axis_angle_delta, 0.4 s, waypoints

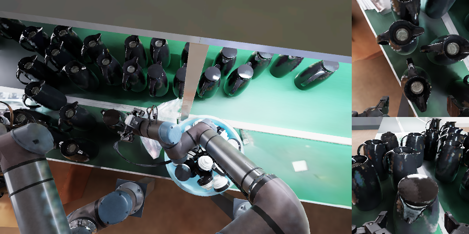R 345 359 197, 14 78 -62, 98 -18 0, 88. L 199 602 335, 1 -1 -100, 89 -46 1, 87. Camera 199 93 1001, 25 4 -97, 15 -99 0

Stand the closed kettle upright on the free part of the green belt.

right position: 0.2 0.8 0.2; rotation: -0.01 0.02 -1.00 2.4; gripper: 8.7
left position: -0.1 0.0 0.0; rotation: -0.41 -0.13 0.90 0.1; gripper: 8.8
